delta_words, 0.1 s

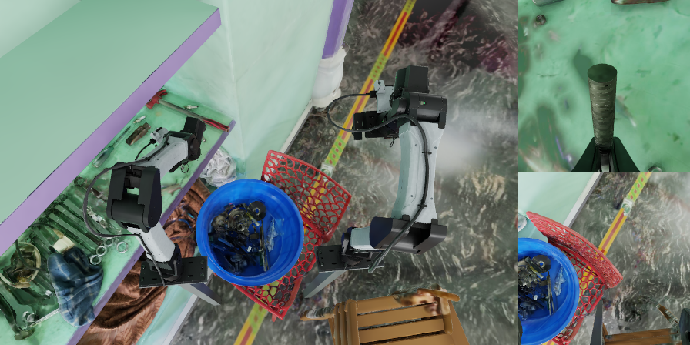R 302 641 489, -4 88 48, 100 2 6, 98. L -333 847 526, -67 69 28, 54 19 82, 9. Camera 946, -1 87 49, 100 1 0

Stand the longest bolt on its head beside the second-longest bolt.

R right 0 tipaway 0 L right 3 up 1 near 19 tipaway 11 cw 2 tipleft 8 close 9
